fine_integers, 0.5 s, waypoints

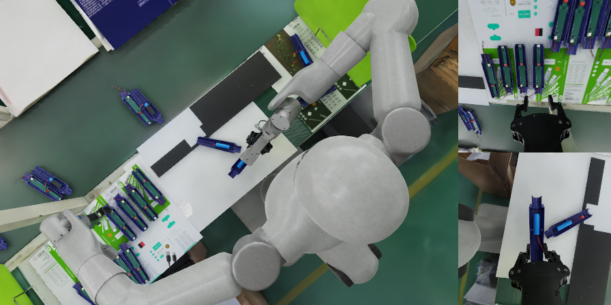R 203 10 83, -6 44 -89, 98 21 4, 31. L 358 561 105, -2 -10 -100, -8 99 -9, 49. Camera 187 141 1274, 5 -4 -100, -64 -77 0
20319,979,8325,-17262,-21699,-4540,3091,35783,56113,10517,1202,-31071,1475,4932

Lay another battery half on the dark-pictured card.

22781,-2496,12269,-11878,-27044,-3549,0,31940,48860,11248,1684,-30689,1598,5015
